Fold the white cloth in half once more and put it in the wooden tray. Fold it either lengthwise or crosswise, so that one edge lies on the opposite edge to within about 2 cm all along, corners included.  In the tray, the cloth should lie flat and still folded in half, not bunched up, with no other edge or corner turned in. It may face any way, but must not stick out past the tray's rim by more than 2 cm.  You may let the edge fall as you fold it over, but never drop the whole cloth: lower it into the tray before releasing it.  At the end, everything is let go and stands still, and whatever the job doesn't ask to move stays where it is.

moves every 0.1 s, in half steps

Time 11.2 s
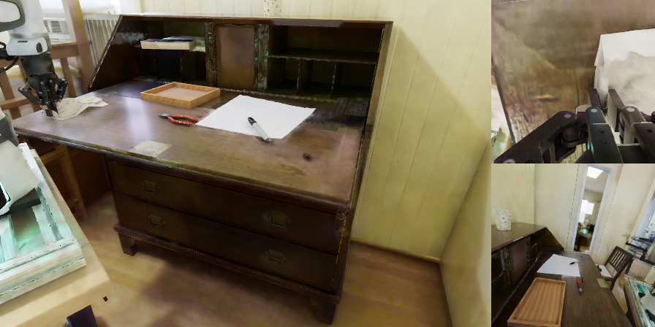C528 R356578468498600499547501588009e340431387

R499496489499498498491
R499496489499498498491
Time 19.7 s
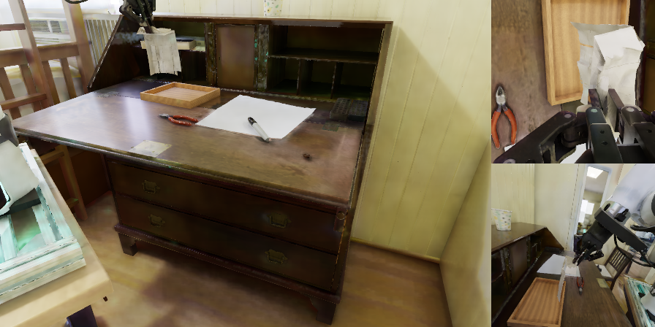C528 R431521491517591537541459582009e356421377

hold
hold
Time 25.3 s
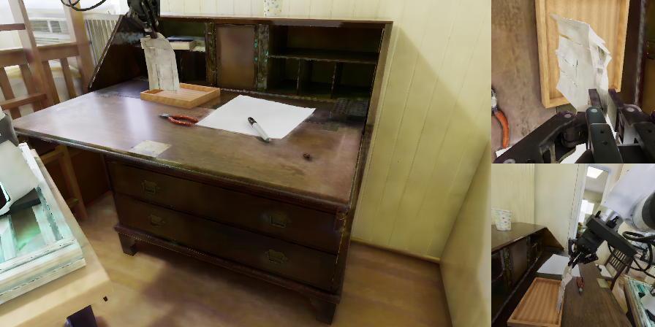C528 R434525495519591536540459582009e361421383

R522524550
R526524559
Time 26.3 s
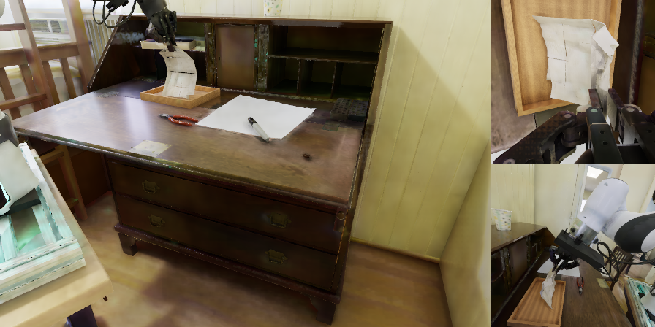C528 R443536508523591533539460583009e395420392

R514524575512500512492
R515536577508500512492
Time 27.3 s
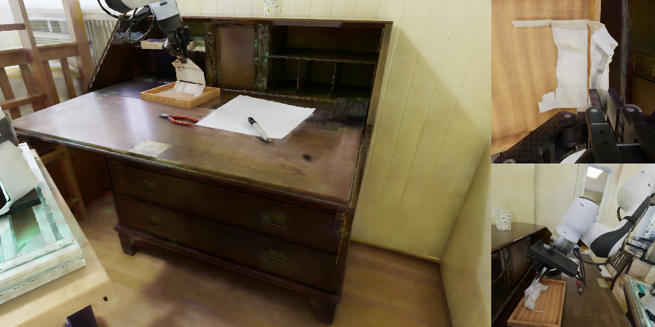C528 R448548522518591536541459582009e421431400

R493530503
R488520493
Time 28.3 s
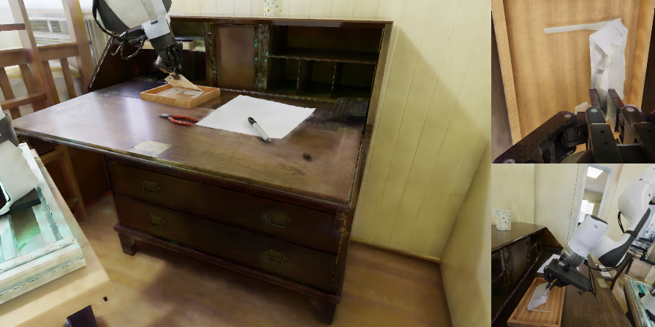C528 R443560511519591536541459582009e419430401

R482534480
R483530488
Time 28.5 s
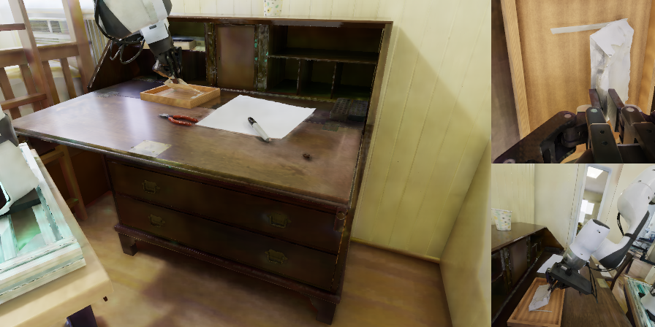C528 R442562509519591536541459581009e419431402

R484530494
R485532496
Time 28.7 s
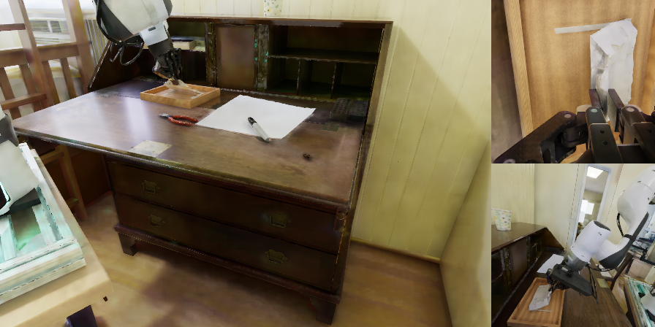C528 R442563509520591536541459581009e419431402

R483534497e493510528
R484536499e493512532
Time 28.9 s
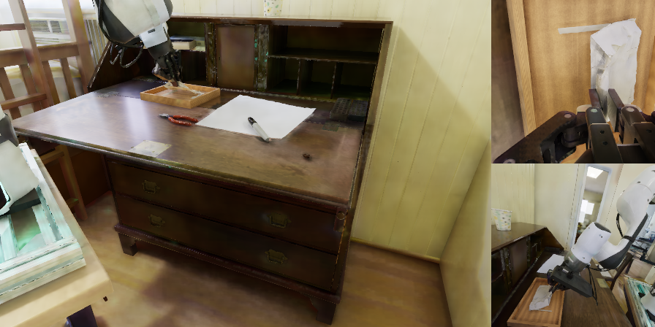C528 R442564508520591536542459581009e418431403

R482536500
R482534500
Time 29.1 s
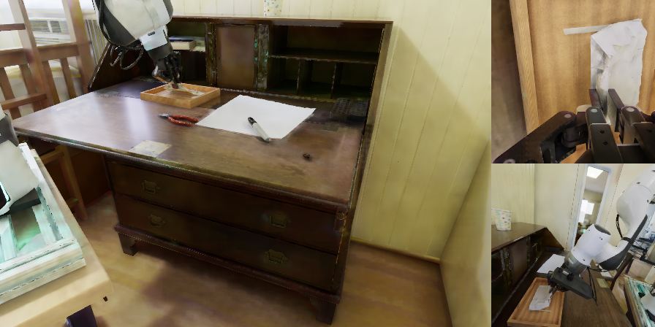C528 R442566508520591536542459581009e417431405

R485532501
R487528502
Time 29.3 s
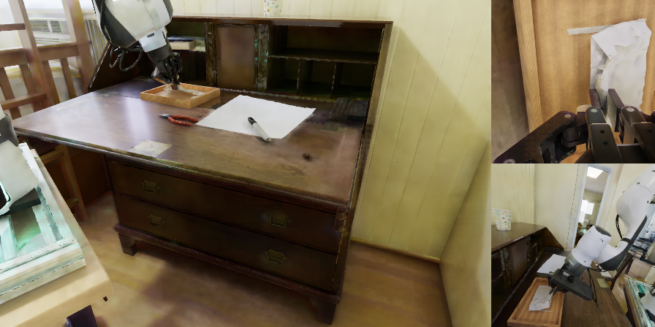C528 R442567507521591536542459581009e417431405

R488524503
R487520506
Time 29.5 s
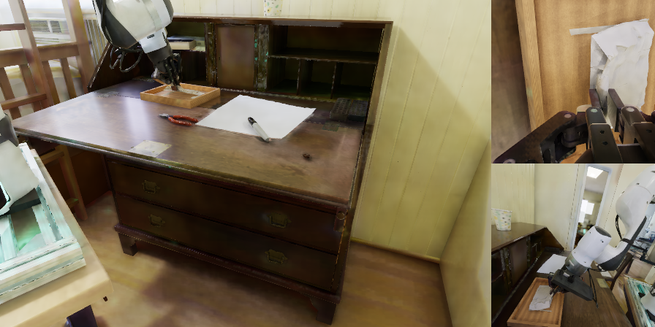C528 R442567507520591536542459581009e417432406

R488518508
R490516507
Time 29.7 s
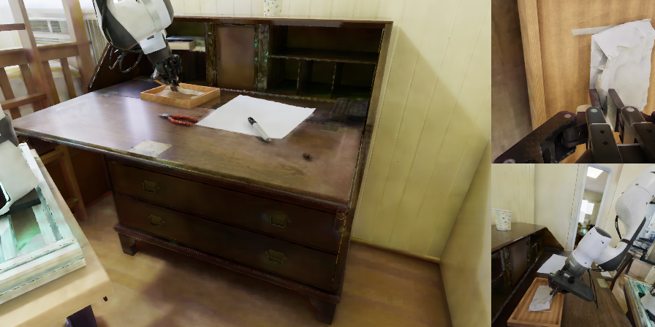C528 R441568507520591536542459581009e417432406

R493514508
R493512508
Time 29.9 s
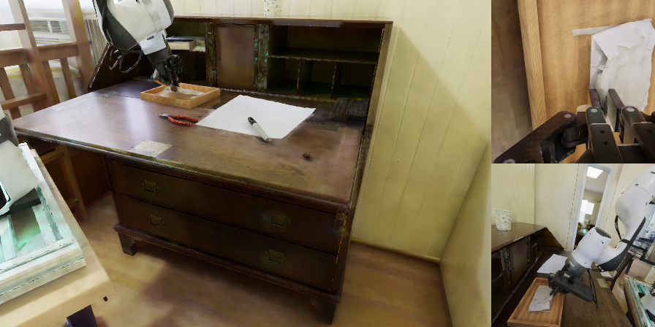C528 R441568507520591536542459581009e417432406

R493512508
R493512508
R493512508
R494512505
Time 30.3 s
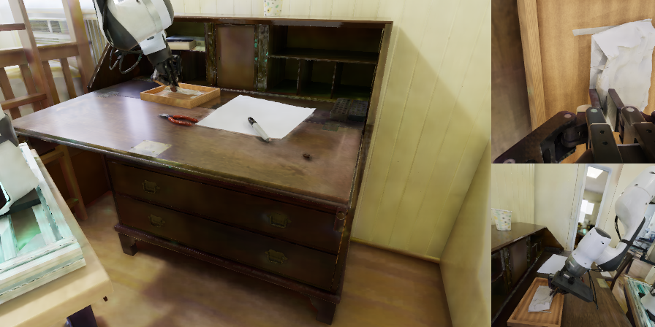C528 R441568508520591537542458581009e417432407

R494510505
R497508504
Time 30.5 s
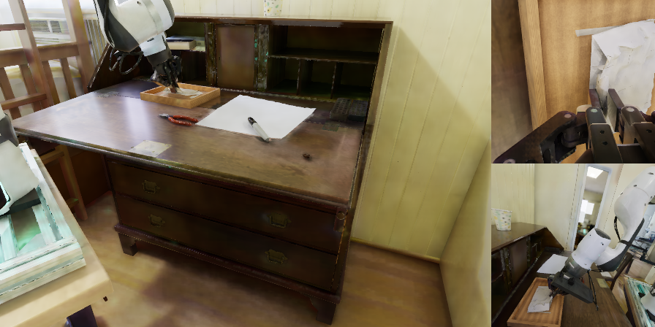C528 R440569508519591537542458581009e418433407

R497504504
hold
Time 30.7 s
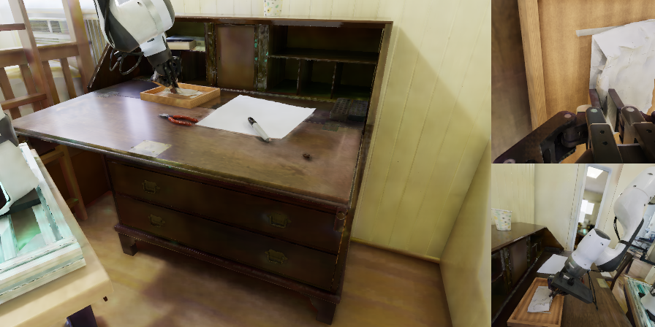C528 R440569508519591537542458581009e418433407

hold
hold
R498502501500500500517
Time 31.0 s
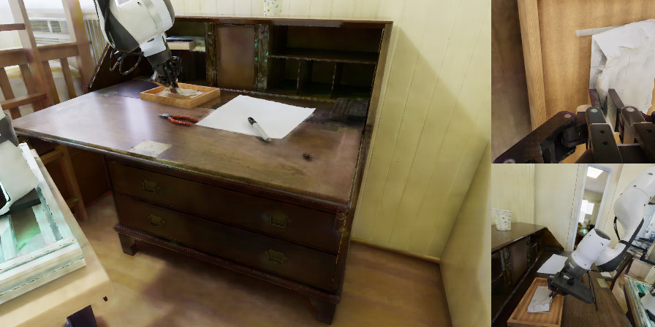C528 R440569508519591537542458581009e418433407

R500502500500500500517
R500502500500500500517
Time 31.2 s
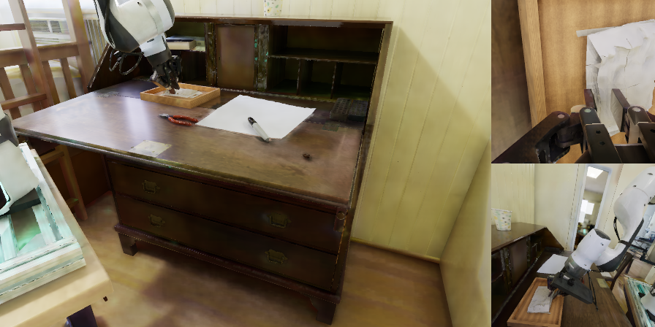C528 R440569508519591537542458581022e418433407

R500500500500500500508
hold
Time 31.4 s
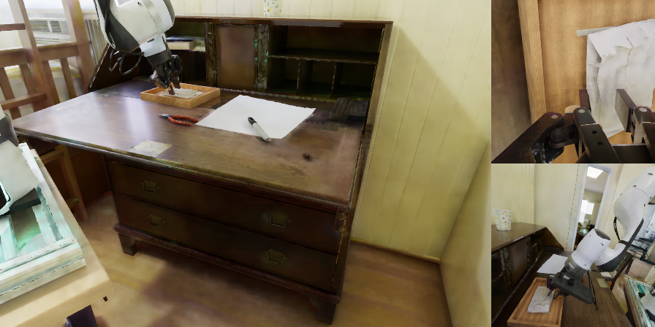C528 R440569508519591537542458581026e418433407

hold
hold
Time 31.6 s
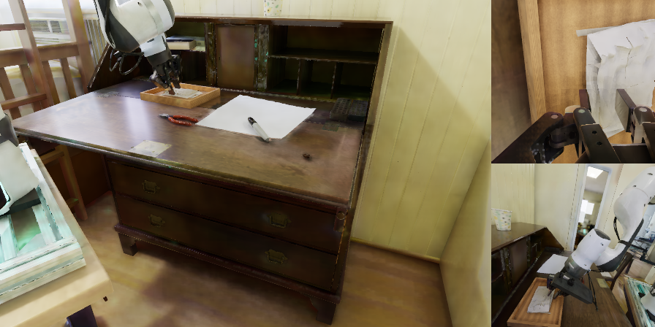C528 R440569508519591537542458581026e418433407

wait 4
R502468504492500506500
R503436505483500510500
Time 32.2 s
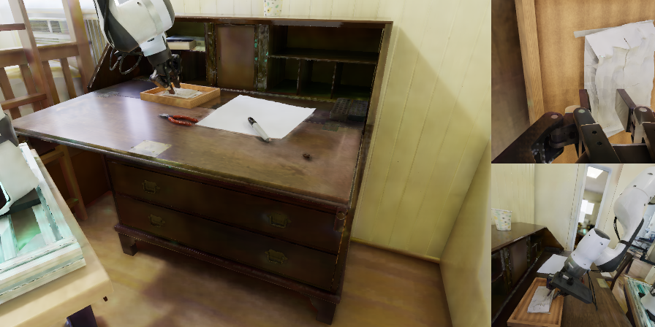C528 R440568509518591537543459581026e418433407

R504406505473500513500
R505386496467496514500
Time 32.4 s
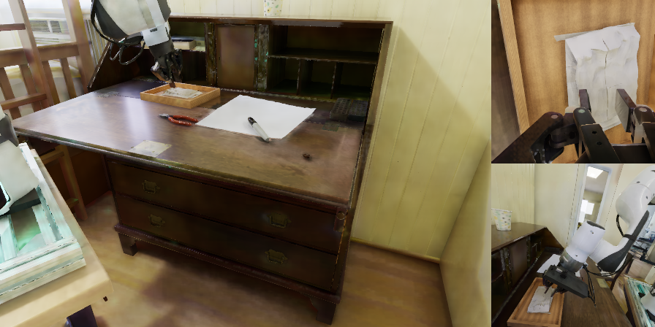C528 R441562512515594532546465582026e418431404

R503376488462494514500
R500380482463494515500
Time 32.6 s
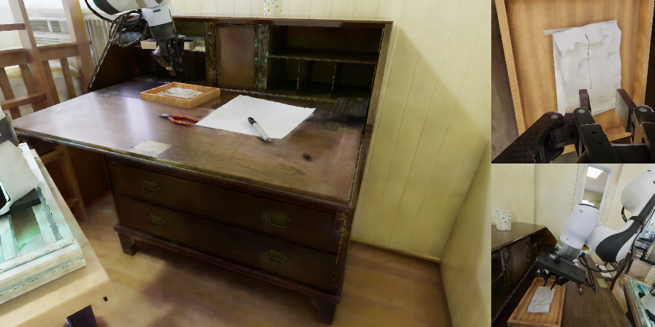C528 R442553513512596524547473584026e416429400

R497420479472494511500
R492456479482494509500
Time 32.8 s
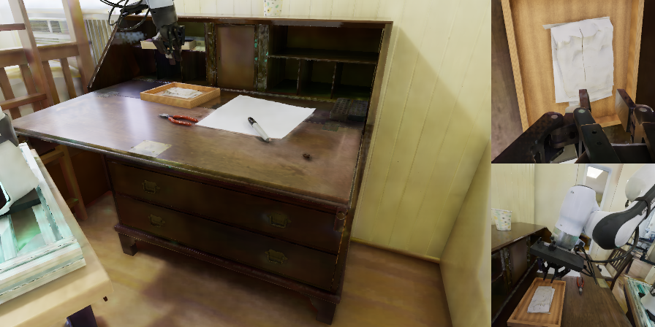C528 R442546513510598519547478586026e415427398

R491488477490494507500
R491500476492496506500
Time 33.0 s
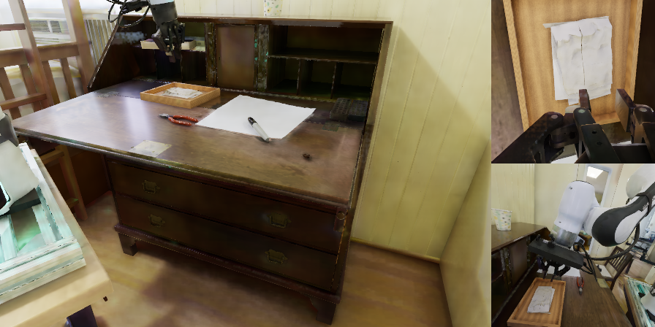C528 R442545513510598518546479586026e414427398

R491502476492496506500
R489502477492496506500
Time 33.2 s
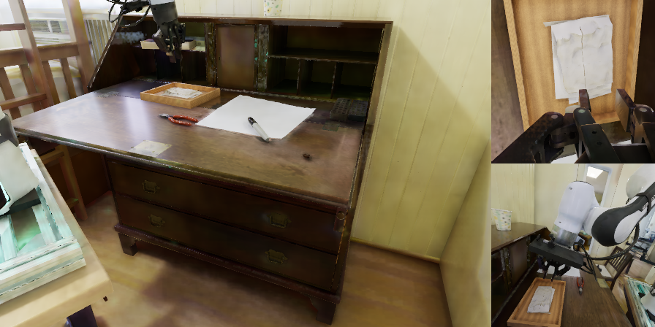C528 R443545513510598518546480586026e414427398

R488502479492496506500
R488500479494496505500
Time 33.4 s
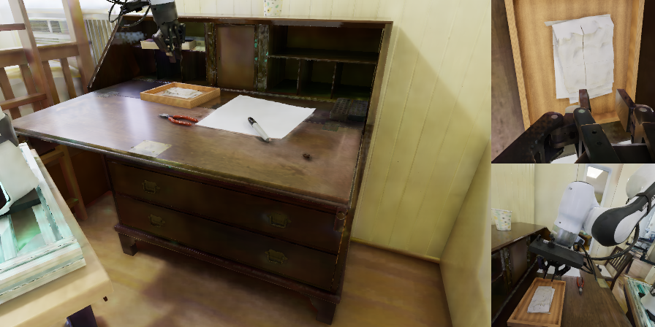C528 R443545512510598518546480586026e414427398

R487500482494496505500
R487500482494496505500
R489500481494496505500
R489500481494496505500
R489500481494496505500
R489500481494496505500
R489500481494496505500
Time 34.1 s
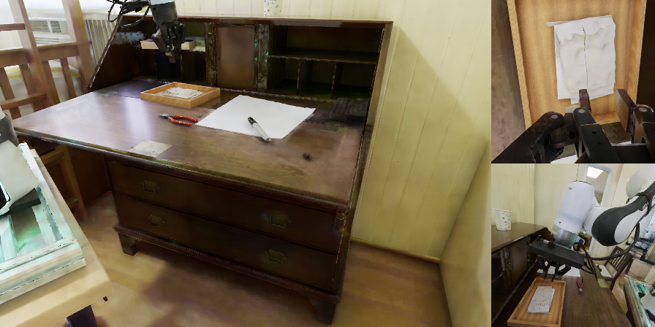C528 R442545512509598517546481587026e414427398

R490500483495496504500
R494500487
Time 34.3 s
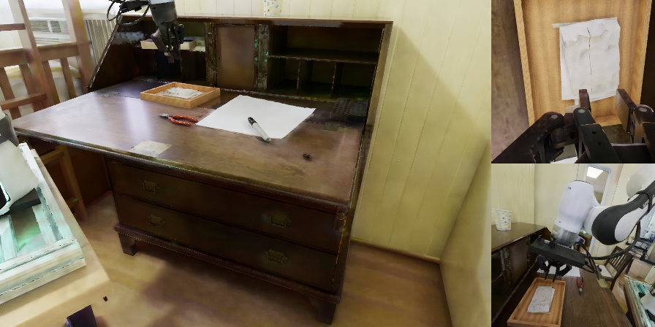C528 R441545511508598516545482587026e414427398

R497500490
R497500490
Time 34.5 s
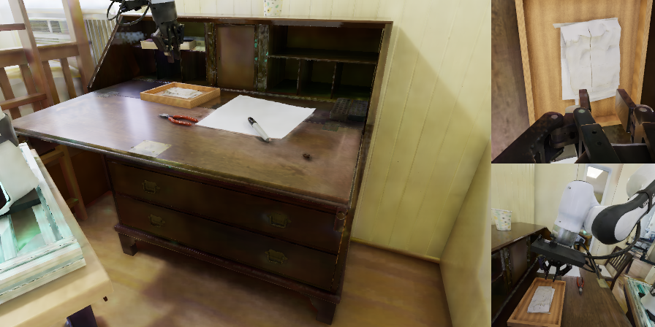C528 R441545511507598516545483587026e415427397

R497500490
R497502490
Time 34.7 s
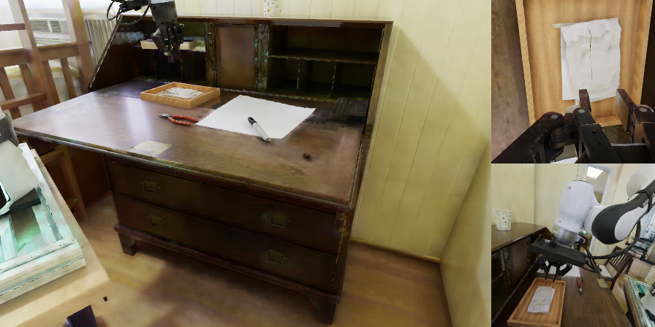C528 R441545511507598516545483588026e415427397

R498502492
R498502492
R498502492
R498502492
R498502492
R498500492
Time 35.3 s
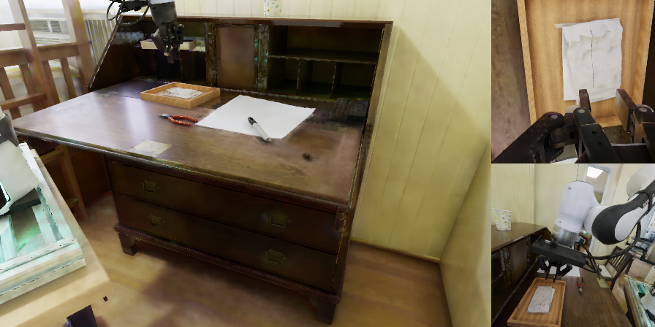C528 R441545511507599516545483588026e415427397

R499498494
R500498496
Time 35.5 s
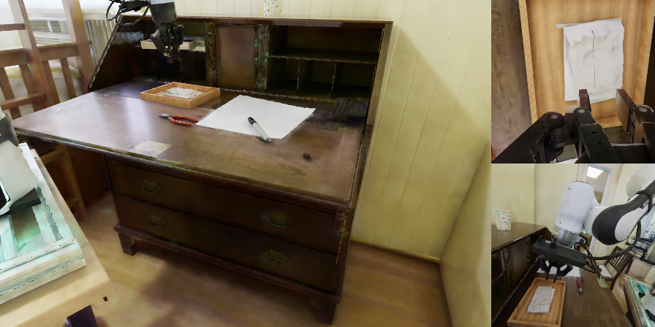C528 R441545511507599515545483588026e415427397

R500496496
R501496497
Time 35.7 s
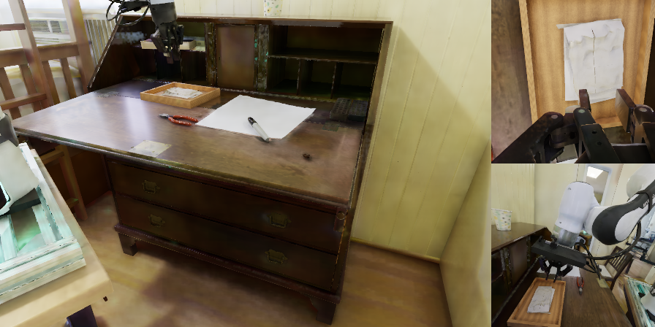C528 R441545510507599515545483588026e415427397

R501496497
R503496496
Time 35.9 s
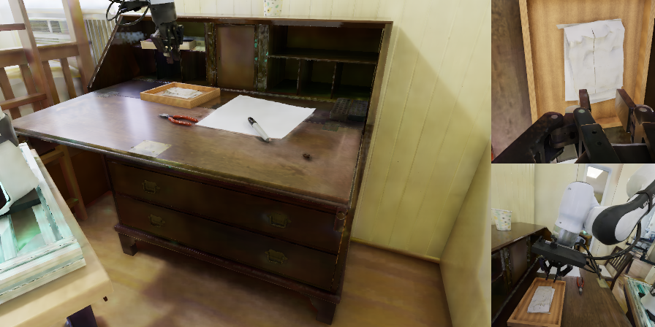C528 R441545510507599515545483588026e415427397

R503496496
R503496496
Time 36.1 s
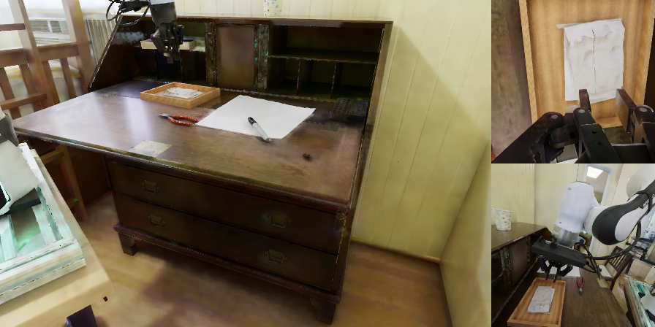C528 R441545510507599515545483588026e415427397

done
